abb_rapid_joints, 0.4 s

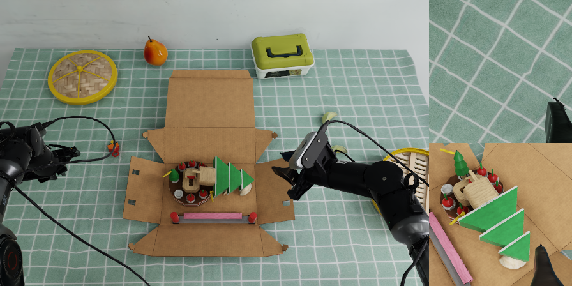R joints 1 73 -48 57 48 -84, 301 -154 196, 46 64 -62, 81 -59 -1, 35. L joints 12 93 -65 4 56 -21, 323 384 97, 14 11 -98, 52 -85 -2, 14. Camera 0 -3 851, 47 0 -88, 0 -100 0
T_ROB_R: MoveAbsJ [1.1,72.9,-47.6,56.7,48.1,-84.4], vmax, fine, tool0;
T_ROB_R: g_MoveTo 35.3;
T_ROB_L: MoveAbsJ [12.3,92.8,-64.7,4.3,55.8,-20.9], vmax, fine, tool0;
T_ROB_L: g_MoveTo 13.6;

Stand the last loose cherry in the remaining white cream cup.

T_ROB_R: g_MoveTo 35.0;
T_ROB_L: MoveAbsJ [21.5,98.6,-69.8,3.3,54.2,-16.9], vmax, fine, tool0;
T_ROB_L: g_MoveTo 19.0;
